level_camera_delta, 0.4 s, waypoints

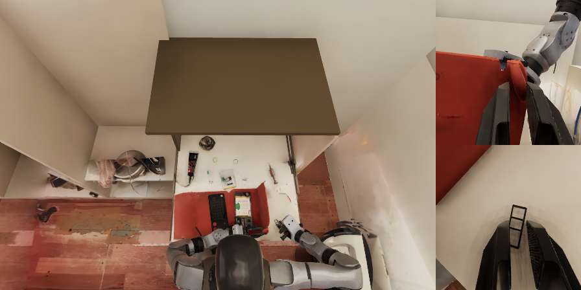R 273 1044 115, -47 73 50, 75 3 66, 13. L 182 948 79, 95 -29 10, 8 -8 -99, 12. Camera 1055, 1 90 43, 100 -1 0

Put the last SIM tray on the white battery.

R497478502501501502497 L500506498500501503488
